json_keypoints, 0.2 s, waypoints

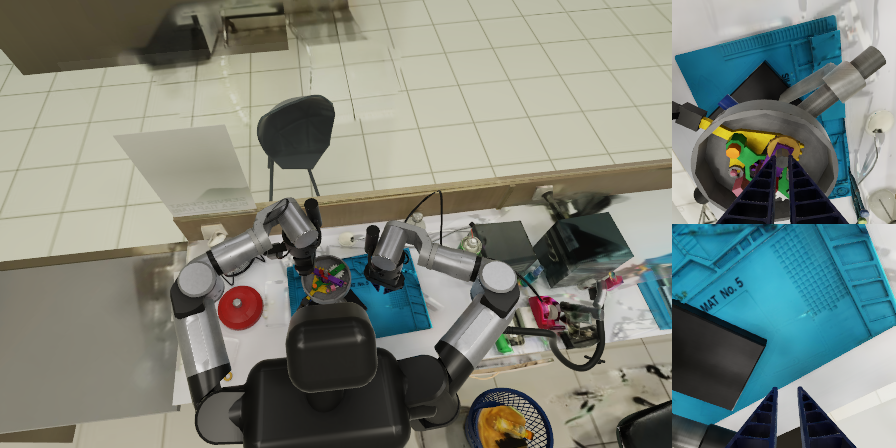R 329 -199 171, 0 0 -100, -50 -87 0, 18. L 405 16 244, 1 -2 -100, 99 -16 1, 12. Camera -83 -35 1323, 50 -3 -86, -11 -99 -2
{"right": {"points": [329.9, -198.4, 291.0, 339.0, -182.3, 171.0, 320.0, -215.4, 171.1]}, "left": {"points": [404.0, 17.8, 363.6, 420.6, 13.1, 243.8, 389.0, 18.2, 243.5]}}

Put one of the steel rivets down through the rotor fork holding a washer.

{"right": {"points": [330.0, -198.3, 291.2, 339.2, -182.0, 171.1, 320.0, -215.3, 171.2]}, "left": {"points": [403.4, 17.6, 359.4, 413.7, 13.7, 239.5, 394.0, 16.9, 239.4]}}
